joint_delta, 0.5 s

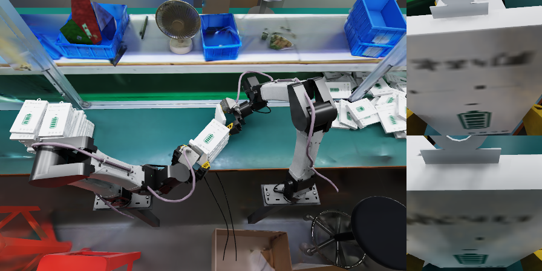R joints 18 115 66 -38 -61 -84, 289 -63 58, -23 85 -48, 97 26 -2, 77. L joints -85 74 11 30 -40 -19, 132 38 71, 70 -59 -41, -66 -74 -6, 78. Camera -194 40 843, 47 -3 -88, -3 -100 2

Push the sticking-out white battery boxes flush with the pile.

R489472501501493535483 L496434473493500509482
